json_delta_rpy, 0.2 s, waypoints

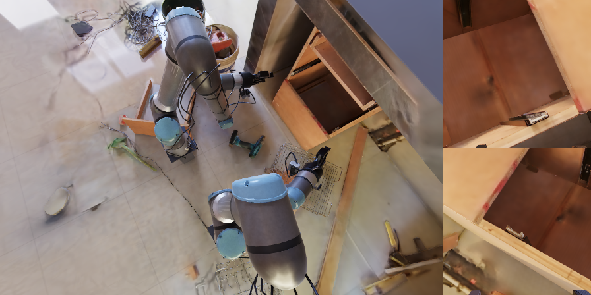R 545 -187 517, 92 17 -35, 22 53 82, 72. L 575 286 486, 94 -20 -27, -18 40 -90, 65. Camera 44 -105 1309, 15 22 -96, 85 -52 1

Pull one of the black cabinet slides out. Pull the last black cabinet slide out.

{"right": {"position": {"x": 54.2, "y": 53.1, "z": -74.5}, "rotation": {"roll": 17.6, "pitch": -8.7, "yaw": -11.1}, "grip": 0.69}, "left": {"position": {"x": 59.1, "y": -18.3, "z": -70.4}, "rotation": {"roll": -18.5, "pitch": -8.7, "yaw": 11.3}, "grip": 0.66}}
